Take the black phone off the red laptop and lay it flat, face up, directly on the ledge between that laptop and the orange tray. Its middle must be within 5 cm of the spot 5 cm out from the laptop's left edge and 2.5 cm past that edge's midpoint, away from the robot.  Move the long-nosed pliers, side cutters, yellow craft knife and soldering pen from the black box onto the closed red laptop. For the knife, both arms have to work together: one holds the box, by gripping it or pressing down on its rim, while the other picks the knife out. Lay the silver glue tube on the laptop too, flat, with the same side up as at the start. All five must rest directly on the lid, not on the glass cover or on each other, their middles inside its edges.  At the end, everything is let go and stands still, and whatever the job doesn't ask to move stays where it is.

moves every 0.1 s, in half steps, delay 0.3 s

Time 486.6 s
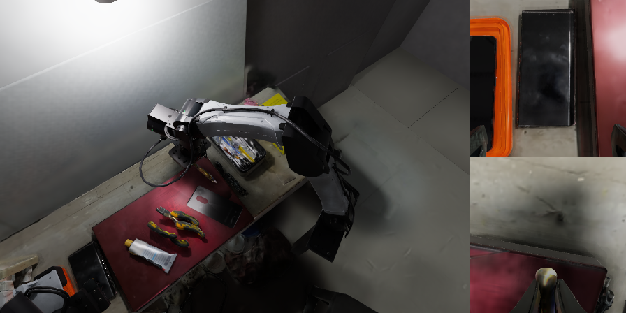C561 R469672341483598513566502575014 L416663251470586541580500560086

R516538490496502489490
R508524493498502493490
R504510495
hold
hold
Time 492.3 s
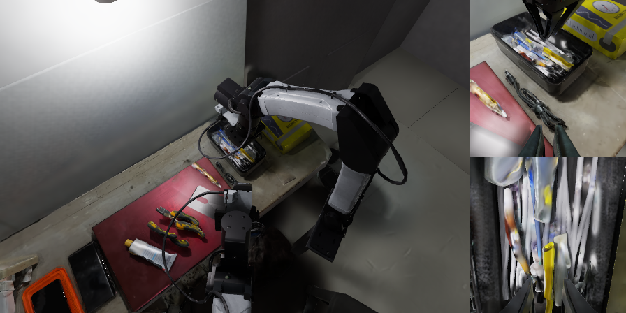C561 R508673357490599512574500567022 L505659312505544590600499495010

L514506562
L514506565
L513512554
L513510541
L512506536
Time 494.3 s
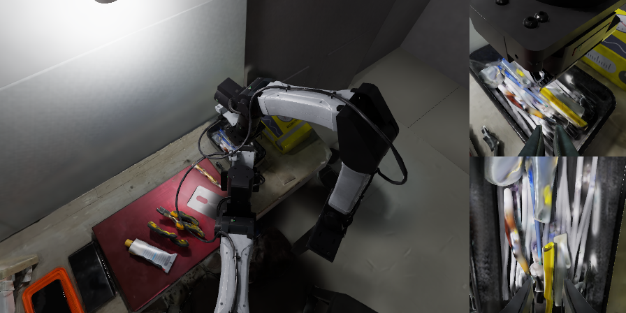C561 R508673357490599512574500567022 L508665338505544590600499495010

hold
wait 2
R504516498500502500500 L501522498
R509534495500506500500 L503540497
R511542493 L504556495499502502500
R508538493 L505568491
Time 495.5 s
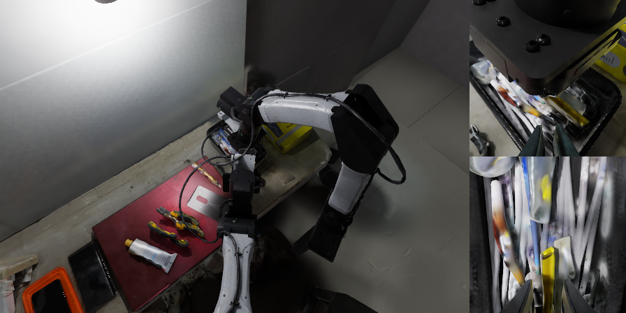C561 R509680356489599513575500566022 L509671340505542591600500495010

R503522497495504496500 L504546485492502501500
R503516497497504495500 L504544485494502501500
R503514497497504495500 L503546487494502501500
R501514498 L504550485494502501500
R501514498 L504544485493502502500
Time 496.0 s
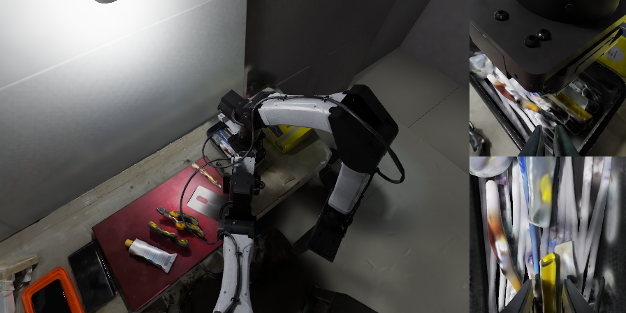C561 R509682356488598513575500566022 L509674340505542591600500495010

R501510498 L503542484492502501500
L503542484492502501500
L503540484492502501500
L503542484492502501500
L503542484492502501500
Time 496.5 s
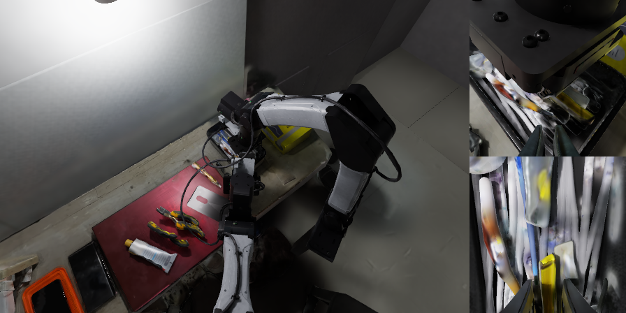C561 R509683356489599512576500565022 L509675340505541591600500495010

L503540484492502501500
L503540484489502501500
L504538485489502501500
L503538487489502501500
R502502501500500500478 L503538487489502501500
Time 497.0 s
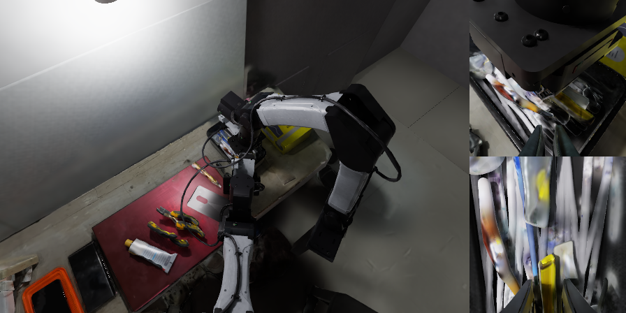C561 R509683356489599512576500565022 L509675340505539592600500495010

R502502501500500500478 L503536487489502501500
R500504497497498500491 L503534487492500501500
R500504497497498500491 L503534487492500501500
R500504497497498500491 L503534487490500500500
R497482500 L503534487490502500500
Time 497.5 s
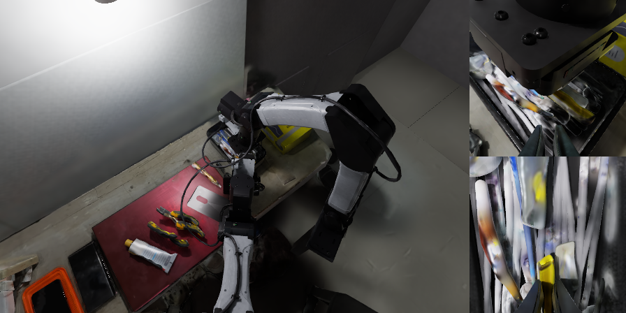C561 R509683356490599513577499564010 L509675340505539592600500495010

R496460502 L503534487490502500500
R488434508 L503534487490502500500
R478410518505498507491 L503534487490500500500
R475408521507498511491 L503534487490500500500
R475414521508498512491 L502534488489500501500
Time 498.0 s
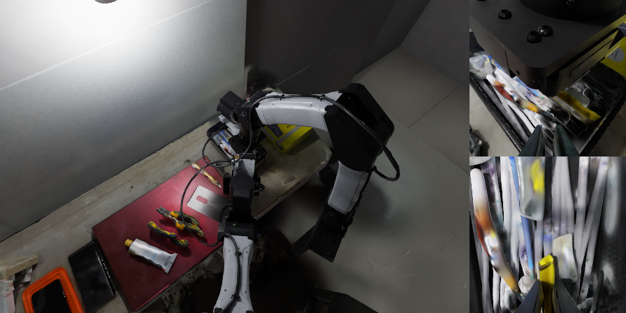C561 R511682355493599510577498564010 L509675340505539592600500495010

R479434517508498512491 L503534487489502501500
R483452515508498512491 L503534487492502501500
R488462511507498511491 L503534487490502500500
R490464510505498509491 L503534487490500500500
R488464508505498509491 L503534487490500500500
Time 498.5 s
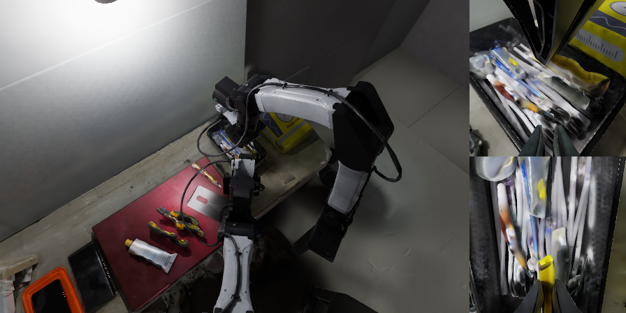C561 R509672357494599509577498564010 L509675340505539592600500495010

R486464512507498511491 L503534487489500501500
R490470510507498508491 L503534487489502501500
R495476506505498507491 L503534487490502500500
R497480503503498505491 L503534487490502500500
R499484502 L503534487490500500500
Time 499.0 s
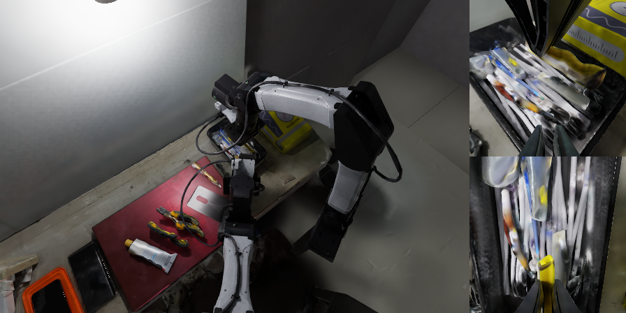C561 R508671358493599510577499564010 L509675340505539592600500495010

R499492502 L503534487489500501500
L502534488489500501500
L503534487490502500500
L503534487490502500500
L503534487490502500500
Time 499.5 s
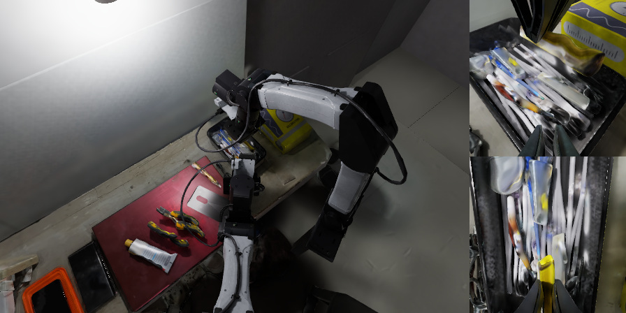C561 R508668358490599512576499565010 L509675340505539592600500495010

L503506487489500501500
L503478487489500501500
L501450480492500501500
L500422477
L499414482
L497410462508500499500
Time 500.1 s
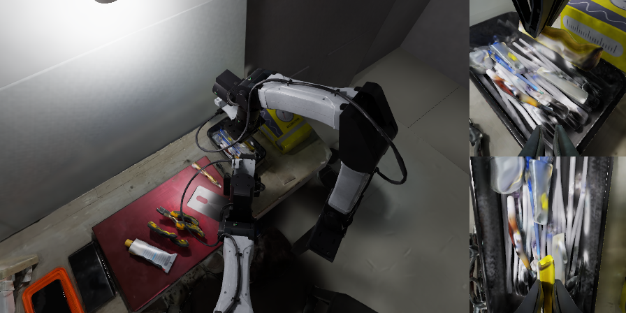C561 R508668358490599512576499565010 L509675338505543590600500494010

L494404444512500497500
L494390437517500498500
R483502489500494500491 L495368439522500498510
R468502479500488500491 L493364438525500497510
R456502472500484500491 L494374437525500497505
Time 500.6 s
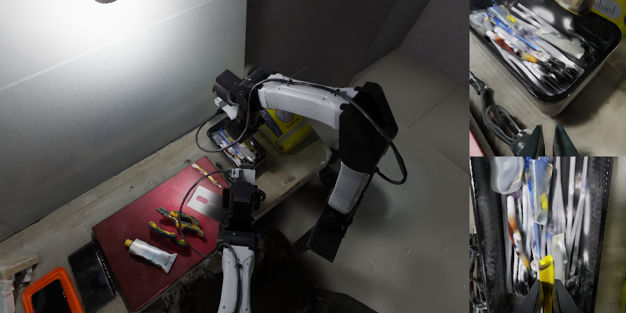C561 R508668358490599512576499565010 L508678327505554584600500494010

R439508458498476499491 L494386434522500498508
R428516452498472496491 L494394431520500498508
R425524450497470495491 L495394432520500498500
R426526448497470495491 L494392434522500498508
R426524448497470495491 L495394432524500499508
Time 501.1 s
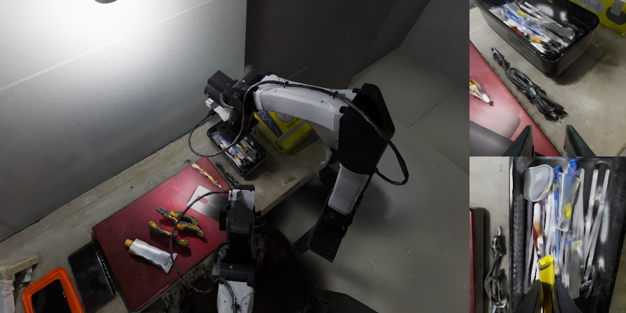C561 R500665355487598513570500571010 L507670310505553585600500494025

R426524448498470493491 L495400432522500498500
R425524447498468493491 L495404432521500499508
R425526447498468493491 L494404431521500499508
R425526447498468493491 L494408431520500498500
R425526447497468495491 L492412430520500498507
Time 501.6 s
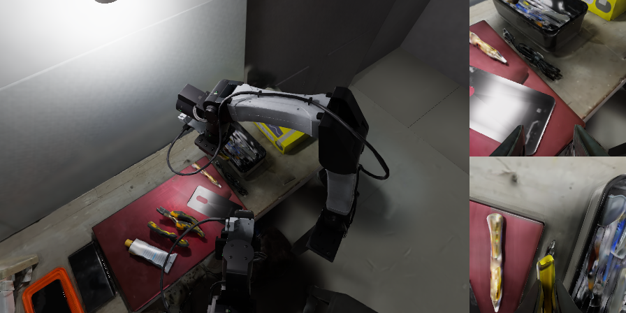C561 R485665346485598510555500583010 L506665293505552585600500494036

R423528446497468495491 L494418428518500497507
R425528447498468496491 L495424427517500498500
R424530444499466494491 L495424427517500498508
R427532444498466493491 L494426428517500498508
R432534448498468493491 L494428434517500498500
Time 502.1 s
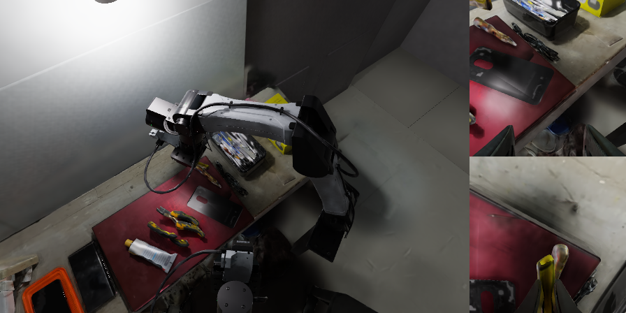C561 R469665337483598507537500593010 L504658275505550586600500494048

R453534462499476494491 L497434459517500498500
R465544470499482494491 L498440468517500498500
R473550473498484493491 L497448469514500498500
R474556472498486493491 L498448468514500498500
R481556472496488492491 L499444479517500498500
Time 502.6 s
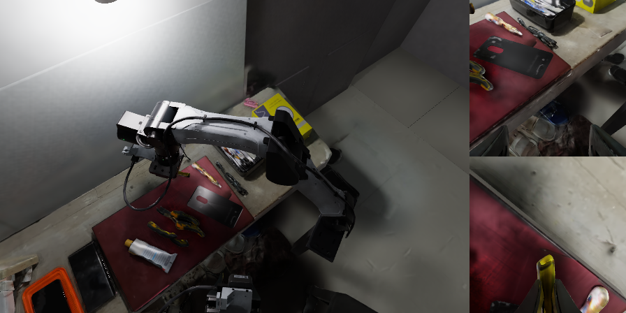C561 R456666329482598504520499598010 L503653261505550587600500494056

R488552477498490493491 L500450490517500498500
R488548483499494494491 L500458497514500498500
R491550485499496494491 L500460500514500498500
R495556483498496493491 L499458502514500498500
R498562483499496492491 L499458502514500498500
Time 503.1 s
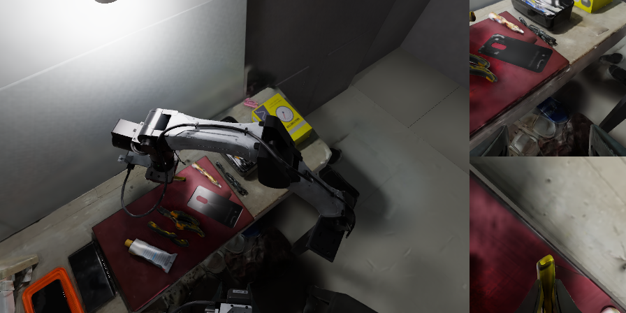C561 R453670327483598503515500599010 L503652256505549587600500494056

R504568483499496489491 L500456503514500498500
R509568482497496488491 L500462503511500499500
R511562483497496488491 L499472504508500499500
R512558482497496488491 L499480504506500499500
R511552483497496488491 L499482504
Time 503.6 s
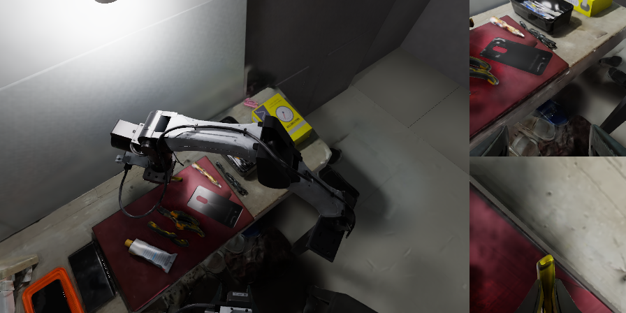C561 R450671327479598504514499599010 L503650256505547588600500494056

R511550483497496488491 L499484504
R509550482497496488491 L499484504
R510546485499498489491 L499486504
R506534489499498492491 L499488504
R503516497 L500494503
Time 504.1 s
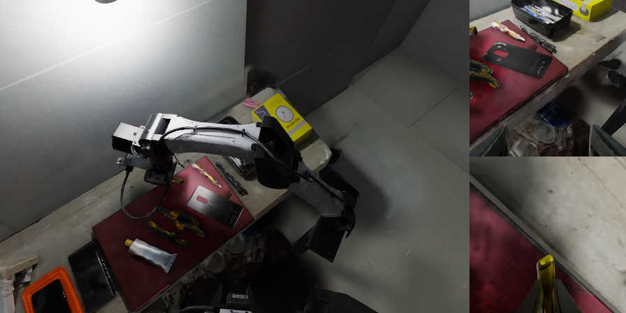C561 R451674326481598503514499599010 L503648255505545589600500494056

hold
R497496503
R499496504
R497496503
R499496502
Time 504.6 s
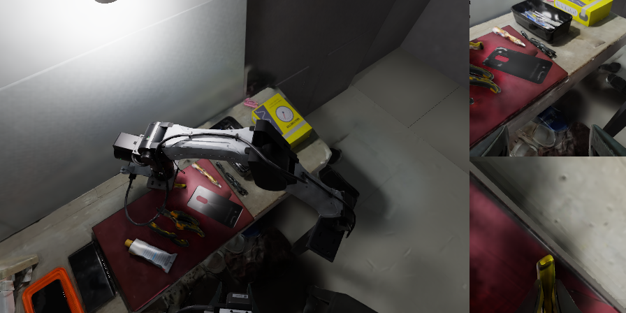C561 R452679324485599502512500599010 L503646256506544590600500494056

R499496502
R499496502
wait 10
R499498502499500502514
R499498502499500502514
R499498502499500502511
hold
hold
hold
R500472500
R501448498
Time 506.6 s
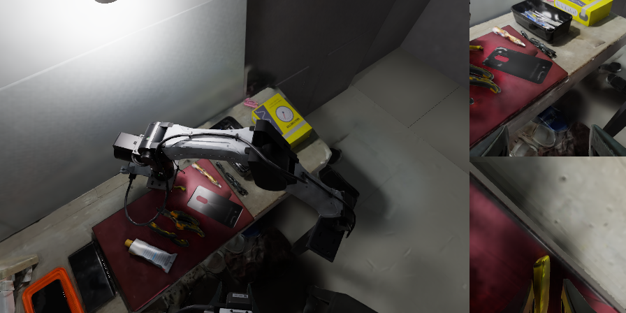C561 R452679324485599502512500599022 L503646256506544590600500494056

R511418496
R521408493
R557408487500500503517
R581390483502500507517
R603378480501500508522
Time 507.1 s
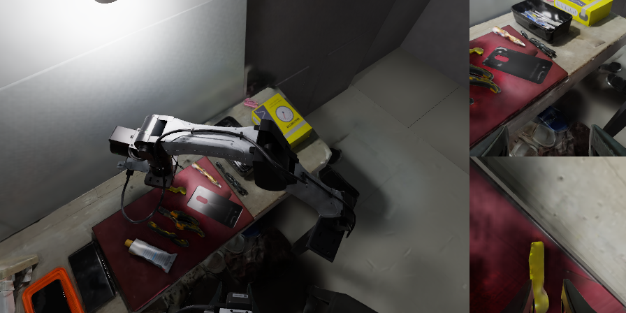C561 R453672324487599502512500599022 L503647256506544590600500494056

R610384478501500508514
R599418479500500503514
R586444482500500497508
R556474488
R533490493
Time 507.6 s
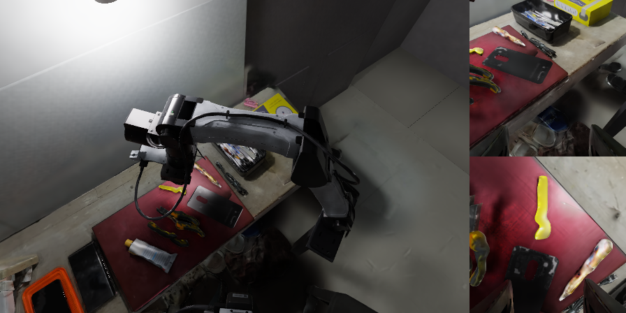C561 R469652321483599502512500599053 L503647256506544590600500494056

R521498496
R519498495
R519498495
R520498498
R514496498
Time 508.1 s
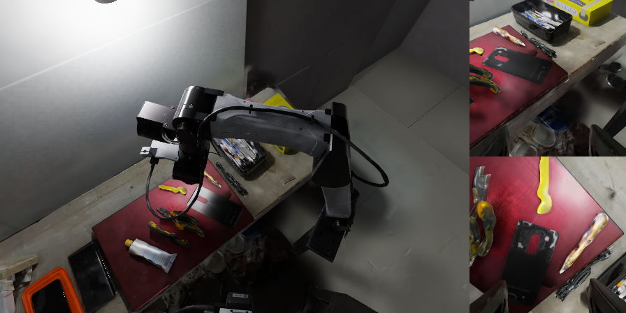C561 R475647319483598502512500599059 L503647256506544590600500494056

R508492499
R506494499
hold
hold
hold
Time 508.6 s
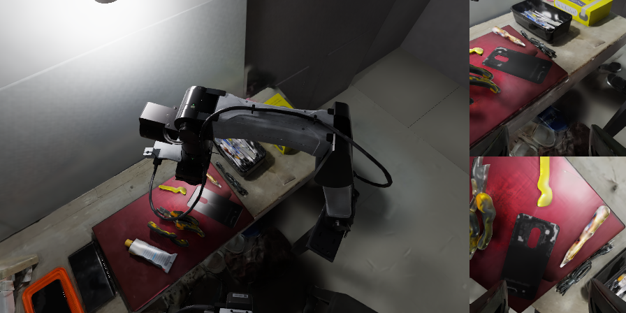C561 R478647319485599502512500599059 L503647256506544590600500494056

hold
hold
hold
hold
hold
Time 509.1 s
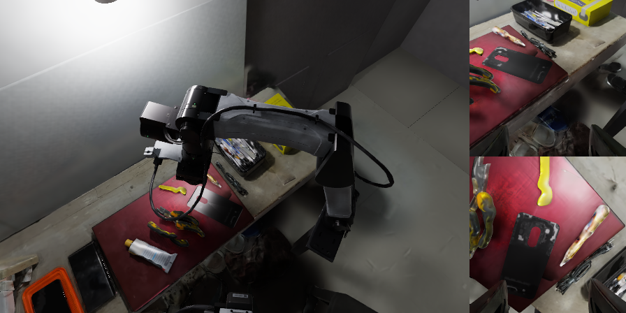C561 R478647319484599502512500599059 L503647256506544590600500494056

hold
hold
hold
hold
hold
